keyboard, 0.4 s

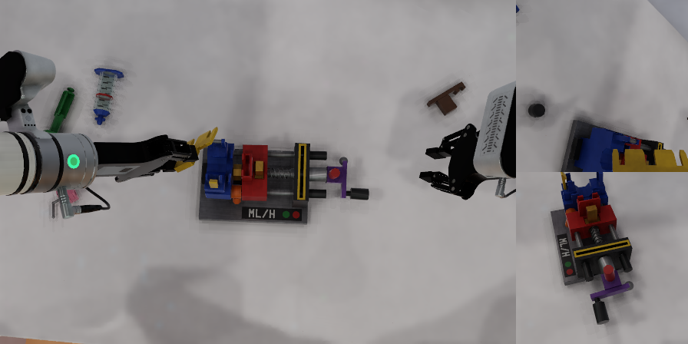R 226 811 218, -47 87 16, 30 -1 95, 26. L -95 745 208, 60 77 22, 75 -64 18, 28. Camera 917, 0 97 25, 100 0 0

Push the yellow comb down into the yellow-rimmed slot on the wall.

L> d57 r5 w6 k28 q23 l9 x11
